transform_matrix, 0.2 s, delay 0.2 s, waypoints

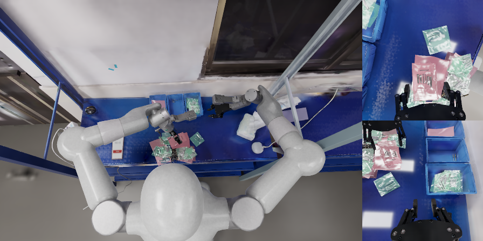R 489 -186 111, 2 71 -71, 99 7 10, 28. L 376 -1 68, -3 -29 -96, -91 -39 15, 71. Camera 37 -11 1163, 36 -1 -93, -3 -100 0
right matrix: -0.121 0.992 0.020 0.489 0.704 0.071 0.707 -0.186 0.700 0.100 -0.707 0.111; gripper: 0.028
left matrix: 0.413 -0.910 -0.033 0.376 -0.877 -0.387 -0.285 -0.001 0.247 0.147 -0.958 0.068; gripper: 0.071

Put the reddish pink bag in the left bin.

right matrix: -0.123 0.992 0.020 0.489 0.710 0.074 0.700 -0.185 0.693 0.101 -0.714 0.112
left matrix: 0.414 -0.910 -0.030 0.374 -0.876 -0.390 -0.284 0.000 0.247 0.144 -0.958 0.046
